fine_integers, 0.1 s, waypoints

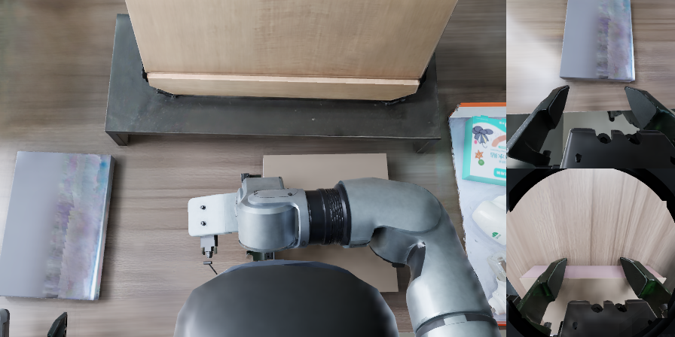R 198 28 15, 0 6 -100, 100 4 0, 81. L 63 321 50, 64 -2 -76, -1 -100 2, 82. Camera 106 29 712, 24 0 -97, 2 -100 0
19831,2807,1523,-21434,-22316,-642,8080,6264,32065,5040,29331,-70,10705,8180

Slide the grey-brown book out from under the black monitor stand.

20296,-706,1800,-22092,-21571,-649,8176,6259,32058,5035,29356,-65,10761,8180
